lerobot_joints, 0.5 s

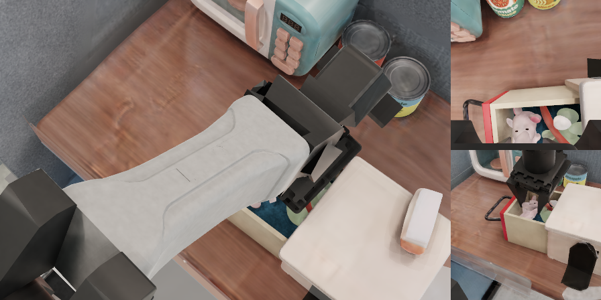R joints -3 89 56 -39 -7 2, 288 7 75, 32 11 -94, -5 -99 -13, 40. Camera 70 -109 770, 28 25 -93, 66 -75 0
{"j1.pos": -3.3, "j2.pos": 89.0, "j3.pos": 55.9, "j4.pos": -38.8, "j5.pos": -7.3, "j6.pos": 2.3, "grip.pos": 55}

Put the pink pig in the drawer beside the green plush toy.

{"j1.pos": -3.3, "j2.pos": 90.4, "j3.pos": 54.9, "j4.pos": -38.1, "j5.pos": -7.3, "j6.pos": 2.7, "grip.pos": 53}
